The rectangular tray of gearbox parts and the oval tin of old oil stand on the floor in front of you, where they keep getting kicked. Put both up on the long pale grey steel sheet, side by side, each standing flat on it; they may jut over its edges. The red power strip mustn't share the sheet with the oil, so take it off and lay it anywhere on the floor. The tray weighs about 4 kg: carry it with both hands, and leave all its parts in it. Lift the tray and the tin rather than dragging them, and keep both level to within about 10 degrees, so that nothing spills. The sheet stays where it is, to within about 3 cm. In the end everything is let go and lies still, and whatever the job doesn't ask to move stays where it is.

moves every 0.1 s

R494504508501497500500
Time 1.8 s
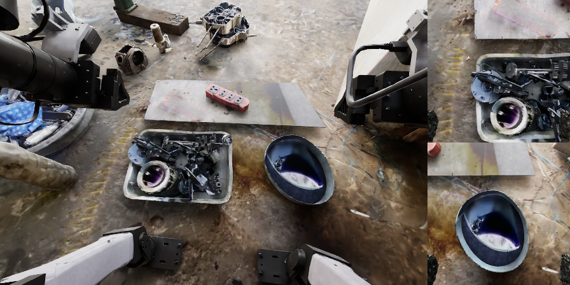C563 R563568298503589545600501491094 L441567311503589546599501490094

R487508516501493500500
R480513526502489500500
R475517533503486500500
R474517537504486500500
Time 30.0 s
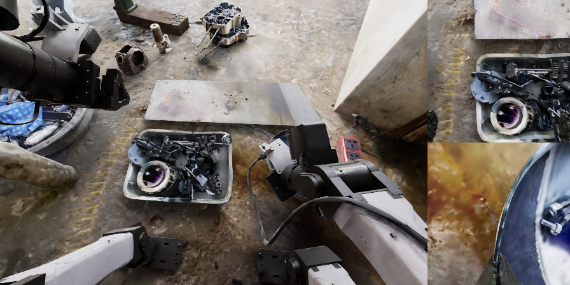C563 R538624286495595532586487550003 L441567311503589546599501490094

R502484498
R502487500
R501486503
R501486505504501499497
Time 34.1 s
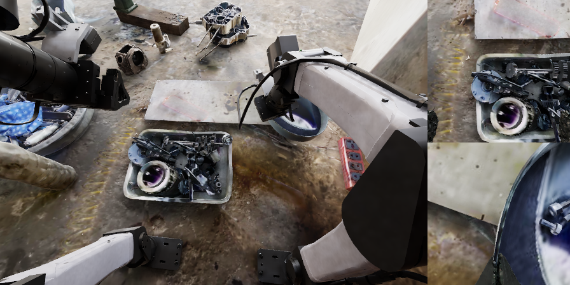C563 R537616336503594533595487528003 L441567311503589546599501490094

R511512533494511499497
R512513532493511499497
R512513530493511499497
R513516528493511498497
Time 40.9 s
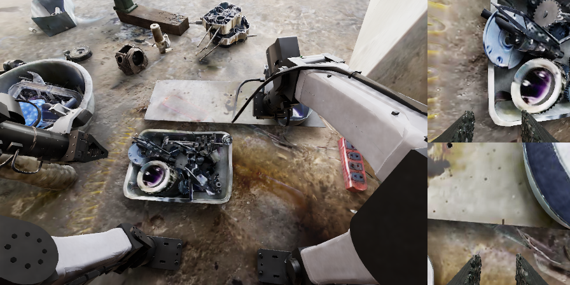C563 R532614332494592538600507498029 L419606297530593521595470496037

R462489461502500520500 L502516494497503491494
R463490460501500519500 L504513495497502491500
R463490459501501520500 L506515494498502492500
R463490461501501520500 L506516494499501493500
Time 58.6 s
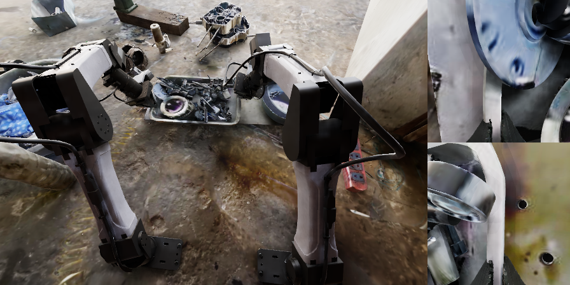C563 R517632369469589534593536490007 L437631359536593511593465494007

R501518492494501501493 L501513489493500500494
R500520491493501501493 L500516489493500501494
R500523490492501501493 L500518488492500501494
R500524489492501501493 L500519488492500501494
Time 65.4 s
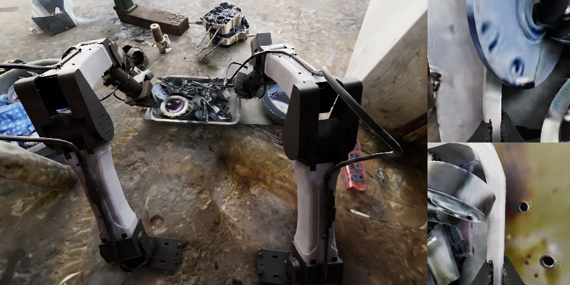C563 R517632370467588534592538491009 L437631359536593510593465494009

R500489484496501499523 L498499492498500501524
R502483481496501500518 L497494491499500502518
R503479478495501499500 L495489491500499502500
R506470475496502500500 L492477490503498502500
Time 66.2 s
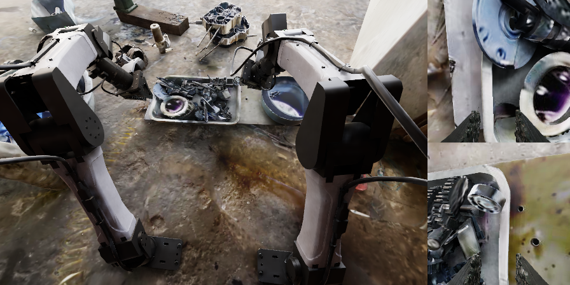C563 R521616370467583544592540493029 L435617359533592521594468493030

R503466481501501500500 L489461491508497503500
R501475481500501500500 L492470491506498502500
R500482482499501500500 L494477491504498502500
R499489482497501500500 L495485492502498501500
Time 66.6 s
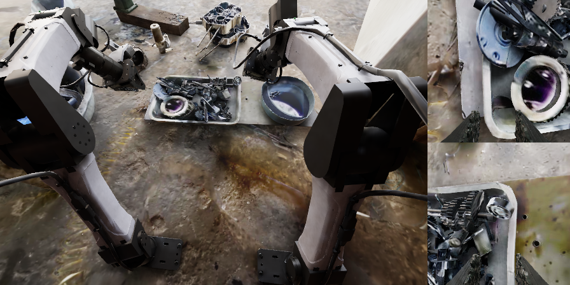C563 R522607370467580551591540496029 L433606359531590530595470491030

R499492482496501500500 L496491492
R499496482494501500500 L496495493
R499498481494501500500 L495496493
R498498481494500500500 L496496493
R498498481494500500500 L495496493
R497498481493500500500 L496496493
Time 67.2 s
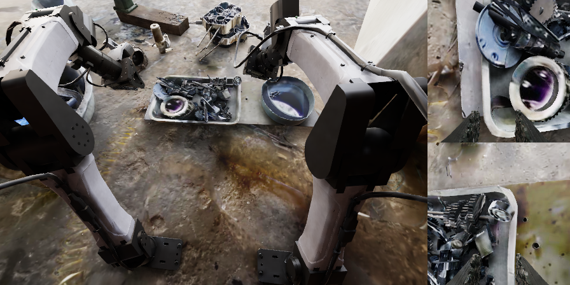C563 R523606371467579552591540496029 L433605359531590531595470491030

R497498481493501500500 L496496492
R497498481493501500500 L496496493
R497498481493501500500 L496496493
R497498481493501500500 L496496493
R497498481493501500500 L496496493
R497498481493501500500 L496496493
R498500482494501500500 L496496493
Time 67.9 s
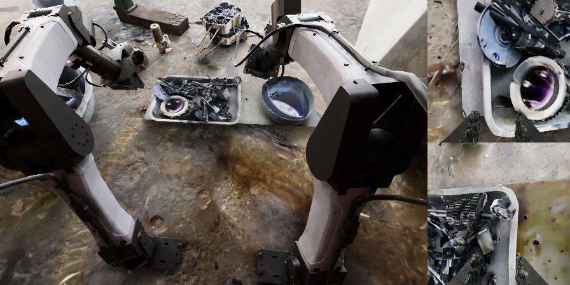C563 R523603369467579552591540496029 L432605359531590531595470492030

R499505485494501500500 L497497494
R500510488493501500500 L498499495
R500514491493501500500 L499503496
R500514491493501500500 L499505496
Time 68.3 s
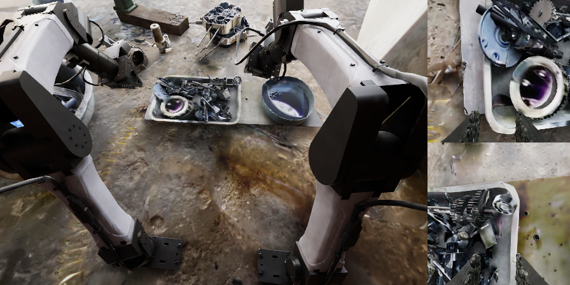C563 R523602368467579552591540496029 L432603358531589532595470492030

R500513493494501500500 L499505496
R500513493494501500500 L499505496
R500513493494501500500 L499505496
R500513493494501500500 L499505496
R499513494495501500500 L499505496
R499513494495501500500 L499504497
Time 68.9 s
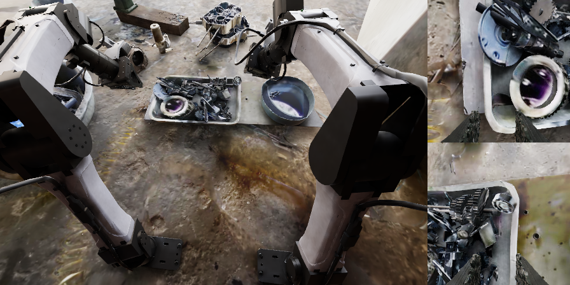C563 R523602368467579551591540496029 L432604358531590532595470492030

R500513494495501500500 L499503497
R500513494495501500500 L499502498
R500512494495501500500 L499502499
R499512494495501500500
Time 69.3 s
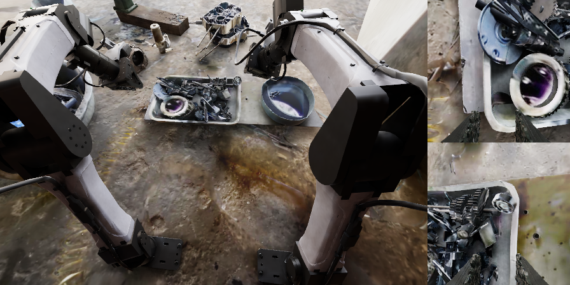C563 R523602368467579551591540496029 L432604358531590531595470492030

R499513494495501500500
R500512494495501500500
R500512494495501500500
R500512494495501500500
R500512494495501500500
R500513494495501500500
R500512494495501500500
R500510495496500500500
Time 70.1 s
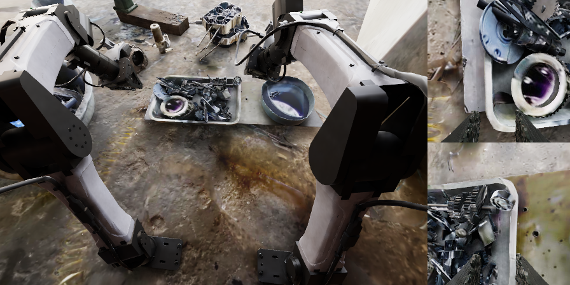C563 R523603367467580550591541495029 L432604358530590531595471492030

R500508496497500499500
R500508497497500499500
R500508497497500499500
R500508497497500500500
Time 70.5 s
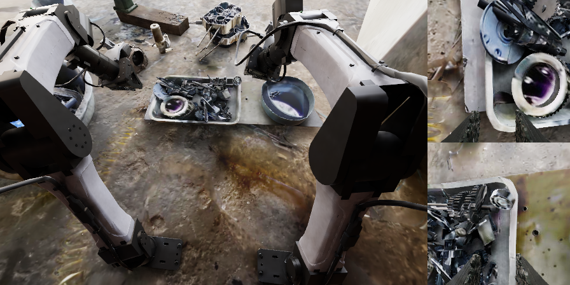C563 R523603367467580550591541494029 L432604357530590531595471492030

R500508497
R499507498
R499508497
R499508498
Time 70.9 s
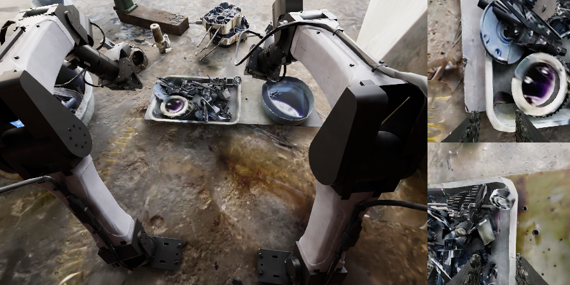C563 R523603367467580550591541494029 L432604357530590531595471492030

R500507498
R500508497
R499507498
R499508498
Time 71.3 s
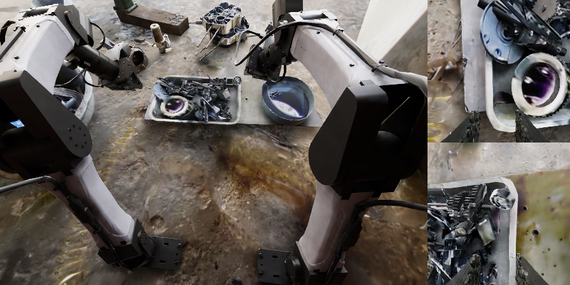C563 R523603367467580550591541494029 L432604357530590531595471492030

R500508498
R500507498
R500508498
R499507498
done
